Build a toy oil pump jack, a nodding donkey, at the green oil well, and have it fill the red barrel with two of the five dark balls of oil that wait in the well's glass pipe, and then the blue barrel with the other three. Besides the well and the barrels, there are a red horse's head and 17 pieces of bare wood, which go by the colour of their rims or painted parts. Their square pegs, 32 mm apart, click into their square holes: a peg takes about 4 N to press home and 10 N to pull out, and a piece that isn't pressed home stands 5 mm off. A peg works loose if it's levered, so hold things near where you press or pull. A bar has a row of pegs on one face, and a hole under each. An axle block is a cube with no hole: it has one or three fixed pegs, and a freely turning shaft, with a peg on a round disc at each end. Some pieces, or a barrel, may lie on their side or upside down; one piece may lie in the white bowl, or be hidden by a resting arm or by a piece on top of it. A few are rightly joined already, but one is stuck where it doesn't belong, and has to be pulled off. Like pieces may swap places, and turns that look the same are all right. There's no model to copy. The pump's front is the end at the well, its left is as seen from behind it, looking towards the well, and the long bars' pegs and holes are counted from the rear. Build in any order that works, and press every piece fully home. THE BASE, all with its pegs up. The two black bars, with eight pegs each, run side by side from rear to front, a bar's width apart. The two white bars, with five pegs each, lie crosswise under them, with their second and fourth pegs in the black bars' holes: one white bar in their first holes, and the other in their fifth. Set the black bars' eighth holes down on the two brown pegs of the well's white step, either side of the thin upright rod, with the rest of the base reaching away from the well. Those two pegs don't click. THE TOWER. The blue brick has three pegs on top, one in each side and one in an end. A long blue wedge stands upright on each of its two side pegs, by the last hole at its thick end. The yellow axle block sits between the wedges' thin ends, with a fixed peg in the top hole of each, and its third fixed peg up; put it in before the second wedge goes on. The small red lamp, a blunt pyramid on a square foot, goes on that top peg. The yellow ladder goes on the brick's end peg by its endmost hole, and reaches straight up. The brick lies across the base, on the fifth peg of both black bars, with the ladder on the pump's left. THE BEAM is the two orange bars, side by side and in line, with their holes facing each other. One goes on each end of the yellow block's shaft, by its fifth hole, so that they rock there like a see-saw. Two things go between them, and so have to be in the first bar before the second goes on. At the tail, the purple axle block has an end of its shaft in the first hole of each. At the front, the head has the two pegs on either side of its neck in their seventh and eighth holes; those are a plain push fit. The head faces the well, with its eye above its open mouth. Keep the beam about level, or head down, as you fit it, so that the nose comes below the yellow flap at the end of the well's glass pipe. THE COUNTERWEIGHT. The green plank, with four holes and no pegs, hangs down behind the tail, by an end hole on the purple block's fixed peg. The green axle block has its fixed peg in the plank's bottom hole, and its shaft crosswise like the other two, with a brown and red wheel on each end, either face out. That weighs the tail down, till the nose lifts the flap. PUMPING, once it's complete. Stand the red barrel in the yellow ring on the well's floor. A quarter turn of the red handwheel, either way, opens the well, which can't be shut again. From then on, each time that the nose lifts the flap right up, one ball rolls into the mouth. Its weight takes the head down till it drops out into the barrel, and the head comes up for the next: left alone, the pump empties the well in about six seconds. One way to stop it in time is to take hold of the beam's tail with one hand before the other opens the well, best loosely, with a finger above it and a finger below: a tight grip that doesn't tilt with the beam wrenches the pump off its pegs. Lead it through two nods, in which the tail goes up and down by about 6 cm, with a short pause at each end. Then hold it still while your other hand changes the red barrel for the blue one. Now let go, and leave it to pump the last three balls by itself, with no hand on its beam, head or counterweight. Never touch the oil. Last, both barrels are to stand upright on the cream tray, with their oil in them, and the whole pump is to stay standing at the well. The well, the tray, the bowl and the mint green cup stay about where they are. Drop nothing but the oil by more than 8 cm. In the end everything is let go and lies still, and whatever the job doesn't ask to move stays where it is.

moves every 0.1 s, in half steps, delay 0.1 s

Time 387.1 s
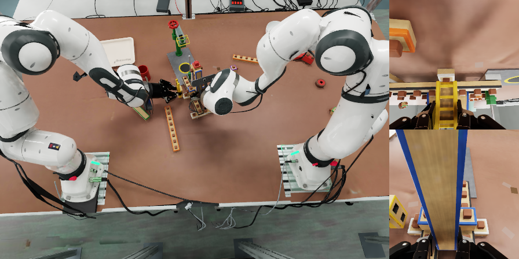C567 R502739405475571566593499536032e593603356 L479738404580551531464500593032e386602350

L518502499
L518504499
L516506499
L516506499
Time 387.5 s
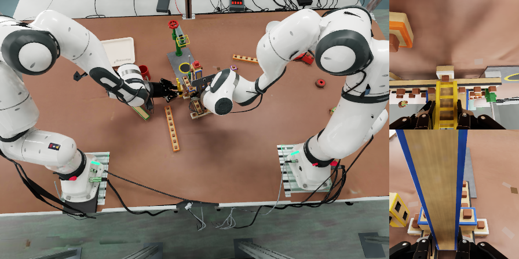C567 R502739405475571566593499536032e593603356 L480737405580550532464499593032e386602350

L516506499
L516508499
L518508499
L518508499
L518510499
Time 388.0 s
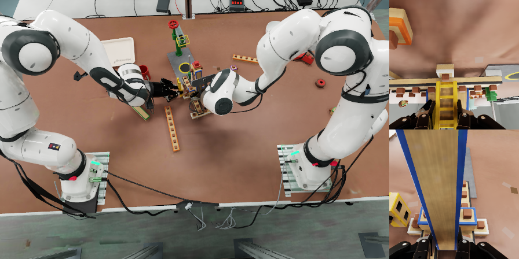C567 R502739405475571566593499536032e593603356 L480737405581550531464499593032e386602350

L516510501
L516510501
L516512501
L516512501
